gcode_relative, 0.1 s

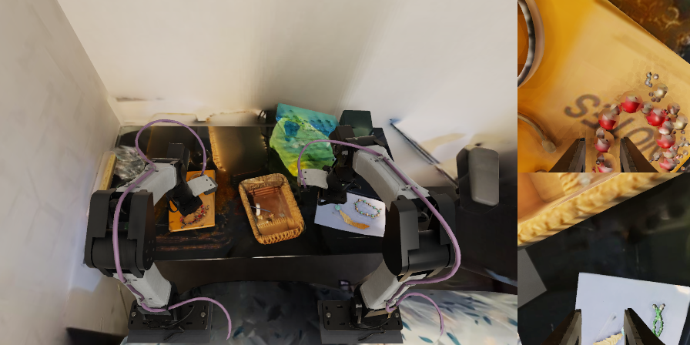R 299 -160 107, -2 24 -97, 99 -12 -5, 25. L 300 225 40, 7 -8 -99, -78 -62 0, 20. Camera -89 30 893, 52 -1 -86, 0 -100 1

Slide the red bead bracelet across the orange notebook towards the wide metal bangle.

T1 G91 G1 X-1.8 Y8.1 Z0.2 A0.2 B-0.1 C1.2 S25.7
T2 G91 G1 X0.0 Y0.0 Z0.0 A0.0 B0.0 C0.0 S20.9
